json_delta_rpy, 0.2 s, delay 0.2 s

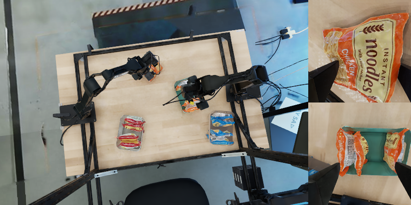R -18 -175 196, -2 9 -100, 98 22 0, 79. L 214 45 28, 17 -32 -93, -43 83 -36, 79. Camera -209 74 1448, 15 -2 -99, -15 -99 0

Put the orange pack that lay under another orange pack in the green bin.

{"right": {"grip": 1.00}, "left": {"position": {"x": 5.5, "y": -10.5, "z": -1.8}, "rotation": {"roll": 6.2, "pitch": 3.0, "yaw": 0.2}, "grip": 1.00}}
